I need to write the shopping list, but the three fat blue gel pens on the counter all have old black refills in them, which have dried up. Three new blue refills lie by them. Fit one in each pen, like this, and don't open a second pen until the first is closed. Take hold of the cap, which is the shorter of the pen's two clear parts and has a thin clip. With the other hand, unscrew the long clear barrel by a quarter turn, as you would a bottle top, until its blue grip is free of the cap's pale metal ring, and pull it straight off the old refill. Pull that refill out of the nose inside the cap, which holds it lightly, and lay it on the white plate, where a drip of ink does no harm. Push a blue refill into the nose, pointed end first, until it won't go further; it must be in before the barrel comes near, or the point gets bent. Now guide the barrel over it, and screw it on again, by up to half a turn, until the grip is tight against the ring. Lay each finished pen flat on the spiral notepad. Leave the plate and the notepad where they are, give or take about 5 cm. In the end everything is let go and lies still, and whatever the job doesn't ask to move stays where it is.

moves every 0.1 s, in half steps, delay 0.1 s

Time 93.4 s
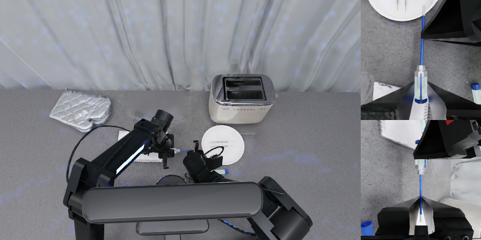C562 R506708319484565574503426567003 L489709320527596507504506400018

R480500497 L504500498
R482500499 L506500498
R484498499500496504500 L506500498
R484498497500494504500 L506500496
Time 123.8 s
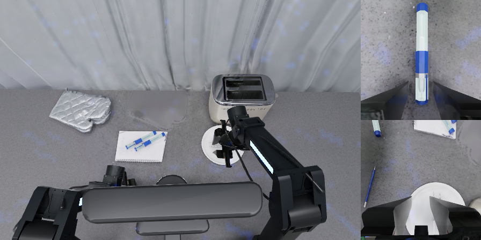C562 R528701318463592508497490600031 L455731281533594510524501403023

L498502498498500500478
L498502498498500500483
L500502498500500500483
L500500498500500500483
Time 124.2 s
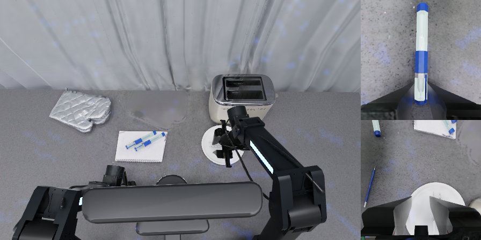C562 R528701318463592508497490600031 L455731281534594509525501403018

L504468502502500502490
L506434506504502502490
L523432527516504503490
L536450538524506505490
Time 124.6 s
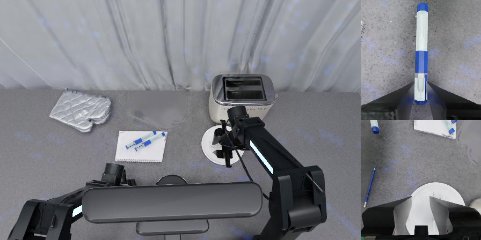C562 R528701318463592508497490600031 L456724282533593512523505403018

L530472532520504505490
L532476546526504505490
L541478556534504508490
L551474569542506506490
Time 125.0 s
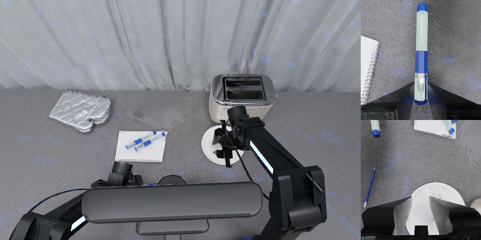C562 R528701318463592508497490600031 L464719288530592525517520404018

L550472573544506506490
L550472573542506506490
L552470573542508508490
L552470573544508506490
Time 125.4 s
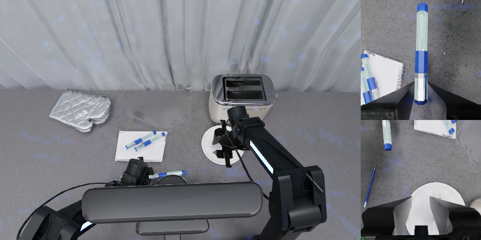C562 R528701318463592508497490600031 L472716298528586542511541409018

L552468571544508508490
L533474550530504504490
L530474546528504503490
L528480545528504505490
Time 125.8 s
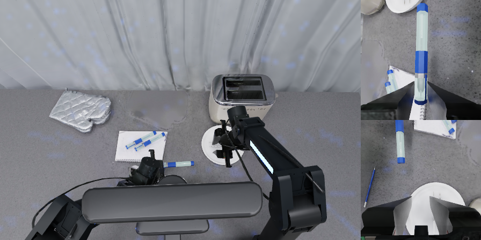C562 R528701318463592508497490600031 L480712308527577558504559420018

L534476546528506505490
L522478535520502501490
L519480529518502501490
L517484527518502503490
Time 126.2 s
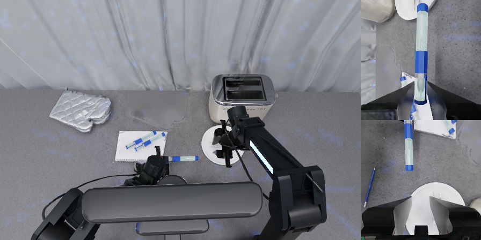C562 R528701318463592508497490600031 L484711313527571565500568427018

L521482527518504501490
L517482525516502501490
L515482523514502501490
L515484523514502501490
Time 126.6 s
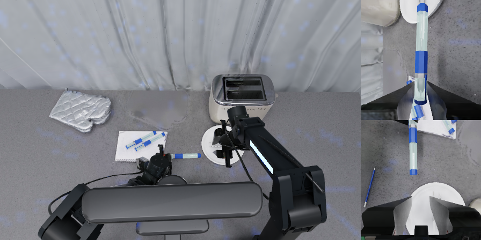C562 R528701318463592508497490600031 L487710316527566570498573431018

L515484523514502501490
L515484521514502501490
L509484516510500501490
L505486512508500500490
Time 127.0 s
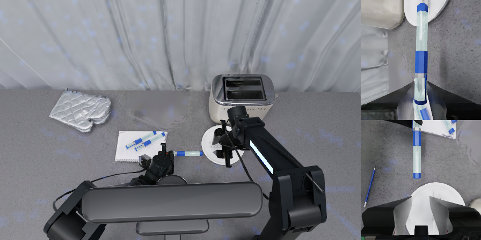C562 R528701318463592508497490600031 L489709318528563572496576435018

L503490510
L504490508
L504490508
L504490508
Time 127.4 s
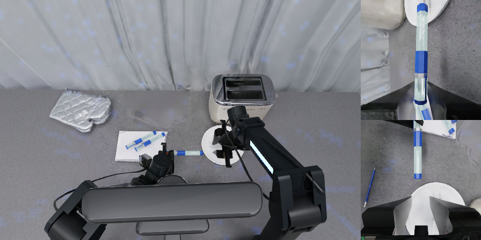C562 R528701318463592508497490600031 L489709318527563573496576435018

L504490506
L502494504
hold
hold
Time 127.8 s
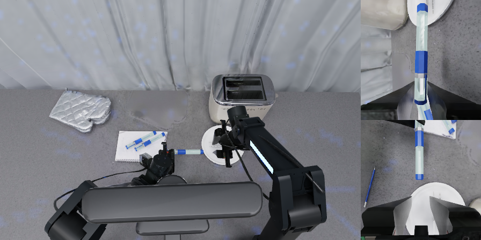C562 R528701318463592508497490600031 L489708319528562574496577437018

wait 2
R470506500
R440510499500498502500
R446510499
R448516499
R440520501500504502500
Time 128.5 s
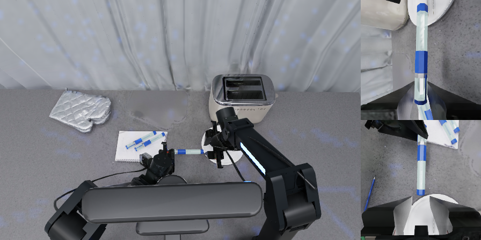C562 R519703318462592507495490599031 L490708319528562574496578437018

R440520499
R454532504
R462546506
R474536503
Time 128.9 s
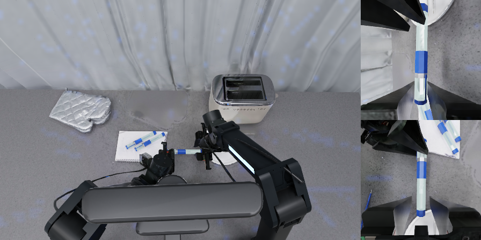C562 R508708318461592507496490599031 L489708319527562574496578437018

R488516501
R500504504500502502468
R502504502498502500468
R502504500498500500481
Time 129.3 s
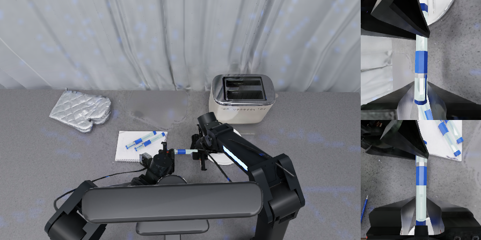C562 R507710318461592508496490599018 L489708319527561574496578437018

R500506500498500500484
R502504500498500500484
R502504500500502500484
R502502500516502501490 L502500500484498497490
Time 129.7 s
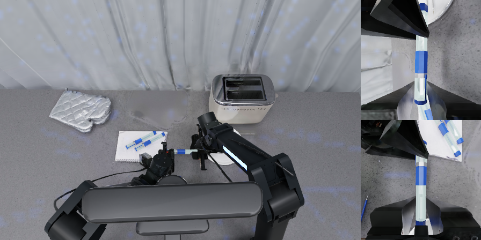C562 R506710318460591507496490599017 L489708319527562574496577437018

R504502502532504502490 L502500500468496496490
R504496506542504500490 L500498500458496496490
R500498504544504500490 L498500498456494498490
R500498502544504500490 L496502496456494498490
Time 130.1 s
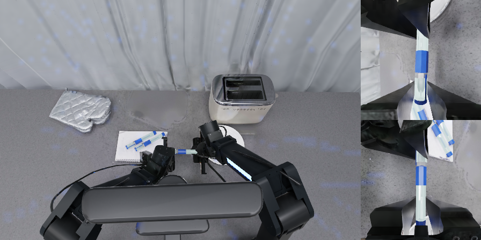C562 R507710318459586529500468595017 L490708319527577558497561421018

R500498504544504500490 L496502496456494498490
R502498504542504498490 L498504498456494496490
R502498502542504498490 L498504496456494498490
R502498500544504500490 L498504494456494498490
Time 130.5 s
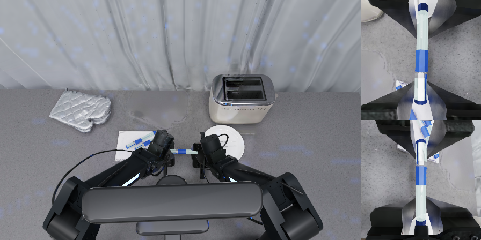C562 R507710319460575553503443582017 L490708319527589537501538407018

R502498500544502500490 L498504492454494498490
R500496502544500500490 L496504494454494498490
R498496500544500500490 L494504492454494498490
R512498499528498499490 L495504490468496500490
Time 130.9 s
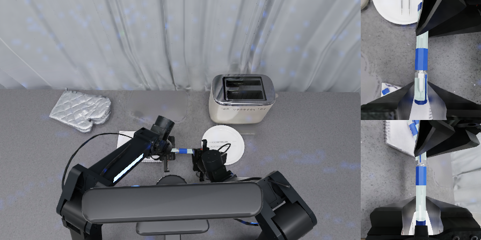C562 R508710319461559571506425566017 L490708319527595515503515401018

R528500497512496499490 L497504490484498501490
R550504499 L496502494494498502490
R564504499 L496504494
R568502500502494498490 L496504494
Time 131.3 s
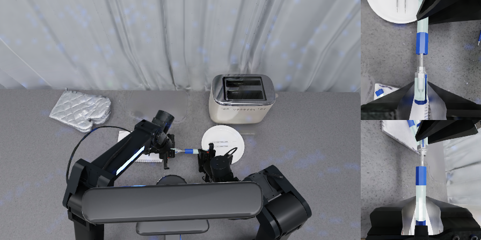C562 R516711320462554575507421561017 L490708319528596508503507400018

R566502501504494498490 L496504494
R566500501504494498490 L498504494
R566498501504494498490 L498504494
R540494502504492500490 L498504494
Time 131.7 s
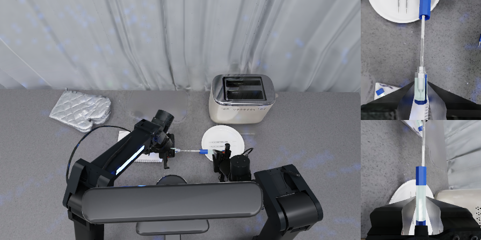C562 R533713320464556575507422562017 L490708319527596508504507400018

R516500491488492497490 L498504494
R503506480472490497490
R501514472462492494490
R496520464458494494490
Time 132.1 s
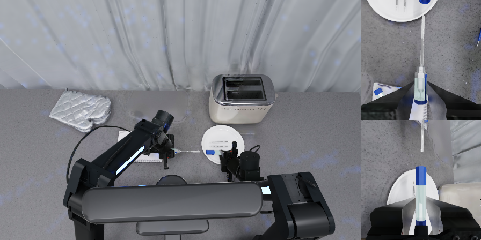C562 R536715318464566565504431572017 L489709319527596507504506400018

R492520464456494494490
R490518465456494496490
R492518466458494496490
R490518463458494496490
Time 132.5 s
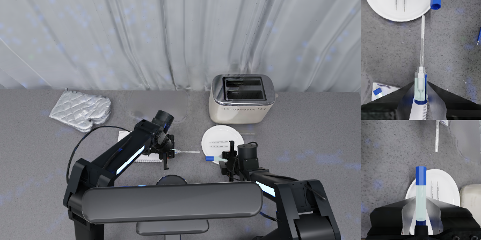C562 R535718313465582544501453588017 L489709319527596507504506400018

R490518463456494494490
R492518464456496494490
R494522464456496494490
R494524462456496496490
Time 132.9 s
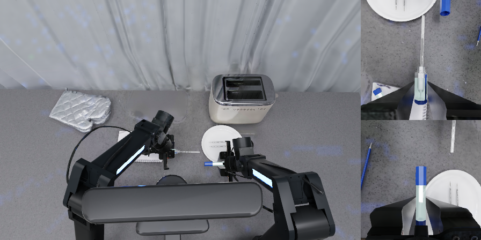C562 R534721307467592519498479598017 L489709319527596507504506400018

R496528470466498496490
R495526480480498499490
R495524488488498499490
R494518494492498500490
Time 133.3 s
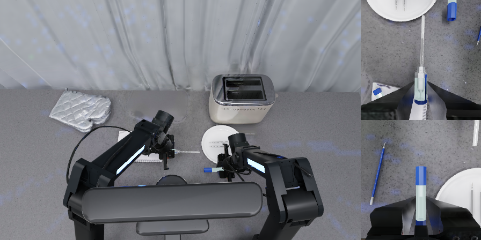C562 R534726304469595505497494600017 L489709319527596507504506400018

R494514494494498500490
R496512494494500500490
R496512494494500500490
R496514494494498500490
